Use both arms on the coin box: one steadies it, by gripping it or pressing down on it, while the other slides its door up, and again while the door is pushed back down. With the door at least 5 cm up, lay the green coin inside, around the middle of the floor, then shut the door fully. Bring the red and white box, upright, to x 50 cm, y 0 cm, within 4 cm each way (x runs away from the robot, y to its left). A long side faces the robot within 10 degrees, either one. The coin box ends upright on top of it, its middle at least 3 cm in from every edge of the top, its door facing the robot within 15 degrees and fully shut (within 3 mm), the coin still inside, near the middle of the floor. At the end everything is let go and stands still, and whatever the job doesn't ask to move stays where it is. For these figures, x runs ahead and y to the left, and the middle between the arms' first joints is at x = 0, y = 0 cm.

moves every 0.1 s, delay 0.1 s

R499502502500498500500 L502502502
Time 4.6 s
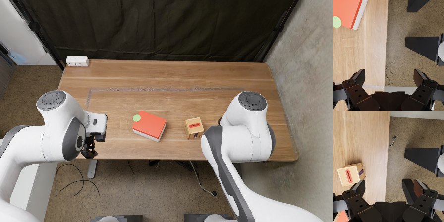C562 R558690313502600500505499400085e561605196 L433689312503600500503500400085e435605194

R498503504499496500500 L503504504500501500500
R496508510498491500500 L508509510500503500500
R494511515497487501500 L512512515500504500500
R492514520496484501500 L515516520500504500500
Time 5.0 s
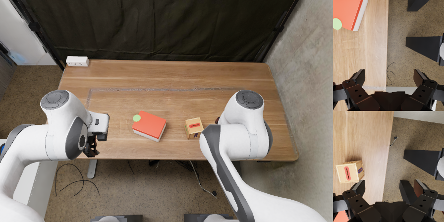C562 R556693316502600498518497402085e561603201 L435692316503600500500500400085e435604198

R492515520496482501500 L516516521500504500500
R491515521496481501500 L516517521500505500500
R492515521496481501500 L516517521500505500500
R492514521496481501500 L516516522500505500500
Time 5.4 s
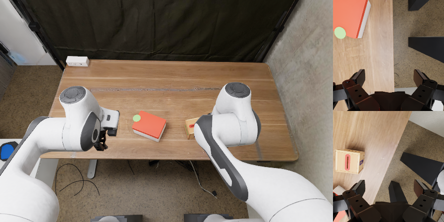C562 R553699323502600493541493409085e562599213 L441698323502600500494500400085e435600208

R492515521496481501500 L517517522500505500500
R492515521496481501500 L517517521500505500500
R492515521496481501500 L516517521500505500500
R491515522496481501500 L516516522500505500500
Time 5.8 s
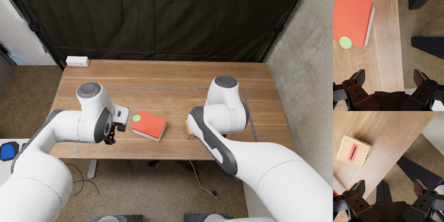C562 R549706332504599487568488427085e561597230 L448706332502600500486500401085e436598222

R492515521496481500500 L516516522500505500500
R492515521496481500500 L517517521500505500500
R492515521496482501500 L516518521500505501500
R492515521496482501500 L516517522500505501500
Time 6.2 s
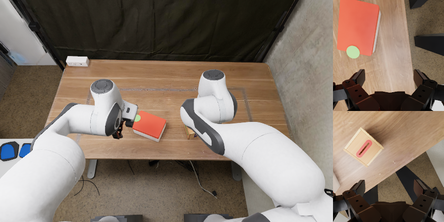C562 R545712340507598483585485450085e558598244 L455713341501600500479500402085e437597235

R492516521496481501500 L516517522500505501500
R491516521496481501500 L516517522500504500500
R491515521496481501500 L515517521500505500500
R492515521496481500500 L516517522500505500500
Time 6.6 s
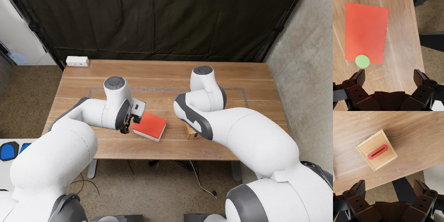C562 R542718347510598480595485473085e555601255 L460719348501600500473500404085e439599246

R492515521496481500500 L516517522500505501500
R491514519496483500500 L515516520500505501500
R493511516496486501500 L512513517500504500500
R496508513497488501500 L509510513
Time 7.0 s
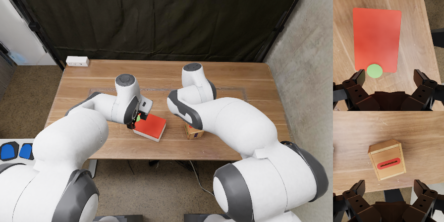C562 R538725355515596478599485502085e552605266 L467726357500600500466500406085e441602258

R498504508499493500500 L505505507500501500500
R498504506499495499500 L505505506500502501500
R497505505499494500500 L505505507
R497506507498494500500 L506506508500502500500
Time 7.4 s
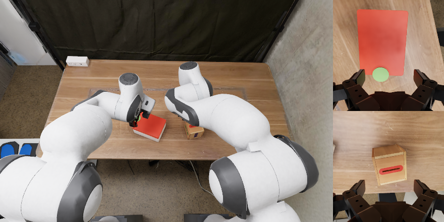C562 R537726358517596478598485511085e551607269 L469728359500600500464500407085e442604261

R498506506498495500500 L505506506
R498504506499496500500 L504504505
R498502504 L503502504
R499502504499497500500 L504504505500501500500
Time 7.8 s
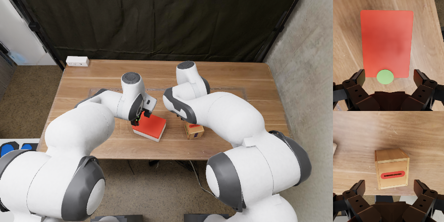C562 R536728360518596478598486517085e550609272 L470730361500600500463500407085e442605264

R499504505499495500500 L504505505
R499503504499497500500 L503504504
R500502501 L501502502
R500500500
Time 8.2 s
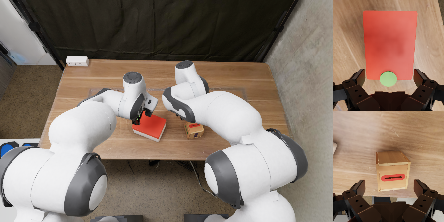C562 R535729361519596478597486521085e549610274 L471731363500600500462500408085e443606266

hold
hold
hold
hold
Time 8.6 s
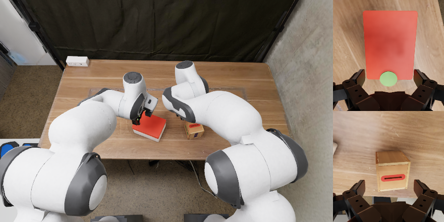C562 R536729361519596477597486521085e550610274 L471731363500600500462500408085e443606267

hold
R501503499 L500505500
R502507498 L500510500
R504515496 L501521500
R505521494 L501528499
R506523494 L500527499
R506520495 L500521500
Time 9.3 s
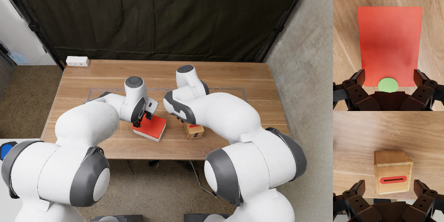C562 R537735359518595477597486521085e550610275 L471740363500600500462500408085e443608271

R507515497 L499512501
R507511498 L500510500
R507509500 L503507498500499500500
R506509500 L506505497500496500500
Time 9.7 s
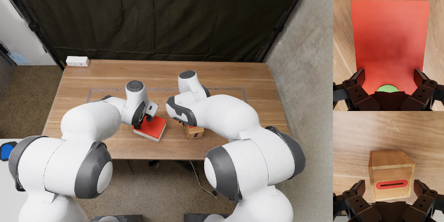C562 R540741358518596477597486521085e550612277 L472745363500600500462500407085e444610274

R507510500 L512503494500492500500
R507510499 L516503492500489500500
R506509500 L518503490500488500500
R505509499500499501500 L518503490500488500500
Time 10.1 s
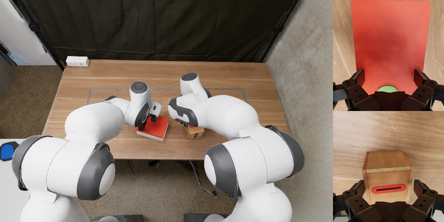C562 R542744357518596477597486521085e550612278 L476745361500600500474500403085e446610274

R504511499500499504500 L517503490500488500500
R503513498499499507500 L517502490500488500500
R501513498499500508500 L517502490500489500500
R499512498498500507500 L516502490499489500500
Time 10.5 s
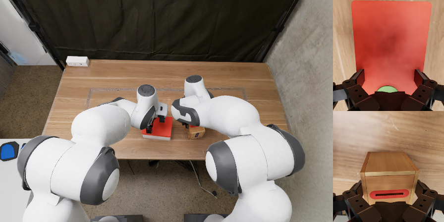C562 R543748357513596476597493522085e552613279 L483745358500600500491500400085e448610272

R498509499499500506500 L510500493499492500500
R499507499499500504500 L505498495500496500500
R500503501 L501493498
L500491499
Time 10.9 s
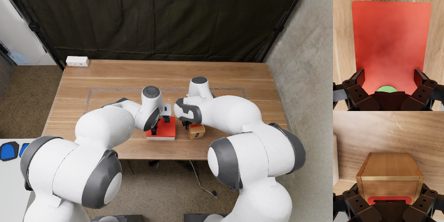C562 R543752356506596474598500522085e553614281 L487744356500600500501500400085e450610271

L499490499
L499492498
L500494499
R500500500500500500475 L500494499
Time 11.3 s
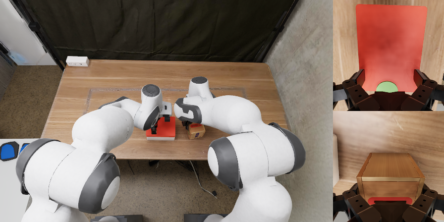C562 R543751356506596474598500522085e553614281 L487741356500600501501501400085e449608269

R500500500500500500475 L500493499
R500500500501500500478 L500495499
R500500500501500500479 L500497499
R500500500500500500479
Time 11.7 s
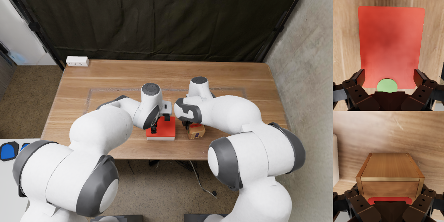C562 R543751356506596474598500522081e553615281 L487739356499600501501501400085e449608268

R500500500500500500479
hold
R500498500 L499499499498499499460
R500496500 L498497499497497497460
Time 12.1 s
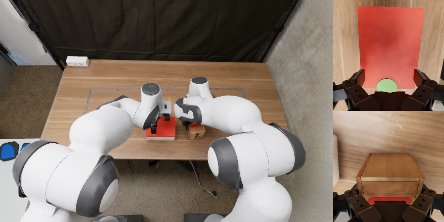C562 R543751356506597474598500522081e553614281 L487739355500600500502500400081e448608268

R499488500500503500490 L494493501494494494460
R499481500500505500490 L491490501493492492460
R498473499500510500490 L489487500490491491460
R497472499500513500490 L490486499489489489460
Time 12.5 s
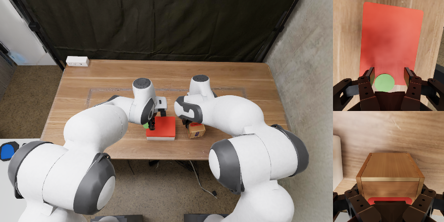C562 R543747356504597475599500516081e554613279 L484737355509599492511491401047e446607268

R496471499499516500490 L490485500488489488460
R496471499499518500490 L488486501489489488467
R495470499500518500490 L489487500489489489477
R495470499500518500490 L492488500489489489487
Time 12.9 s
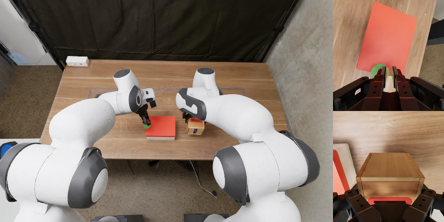C562 R541734357497597474599500488081e555608272 L479730355530593478526470408002e441608270

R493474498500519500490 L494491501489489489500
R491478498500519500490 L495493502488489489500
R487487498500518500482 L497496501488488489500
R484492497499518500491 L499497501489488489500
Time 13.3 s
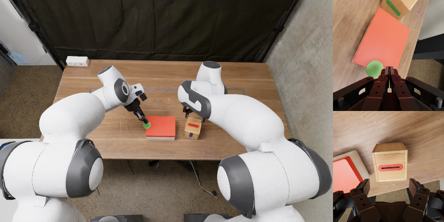C562 R538725356491597476594500465065e555606268 L477727355546584470533453418001e438609273

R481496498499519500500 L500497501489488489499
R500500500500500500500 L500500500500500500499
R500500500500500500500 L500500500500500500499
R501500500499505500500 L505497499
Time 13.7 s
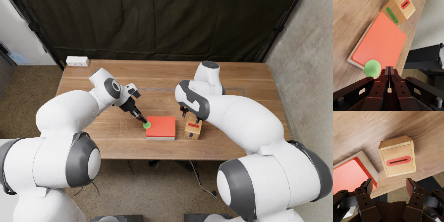C562 R534724356488597477588500452060e555605266 L477727355556577468536443426001e436611276

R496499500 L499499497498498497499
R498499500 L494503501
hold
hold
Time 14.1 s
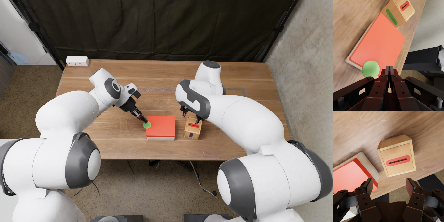C562 R534724356487596477586500449060e555605266 L477727355558575468536442427001e436611276

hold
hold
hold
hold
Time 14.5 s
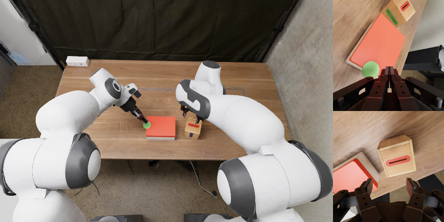C562 R533724356487596477586500449060e555605266 L477727355558576469537442427001e436611276

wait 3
R502504501500497498525
R503508503499494497525
R505517507498488494522
R507523511497484493514
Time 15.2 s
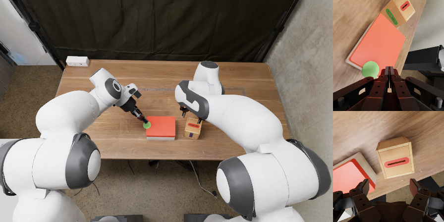C562 R534726357491597476589497455076e554606268 L477727355558576469537442427001e436611276

R507525510497484492505
R506522508497486493500
R505517503499492496500
R503515499
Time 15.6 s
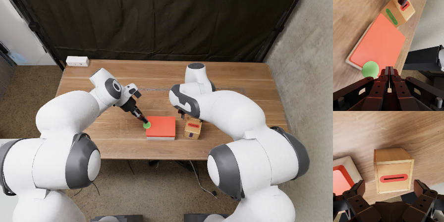C562 R537736360507595471596486475085e552612277 L477727355558576469537442427001e436611276

R504514496
R505513496
R505512497
R507511497
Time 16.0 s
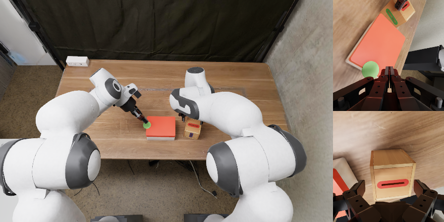C562 R538741358507596471596486475085e552613278 L477727355558576469537442427001e436611276

R507512496
R507512496
R504513497501499502500
R502512497502499504500
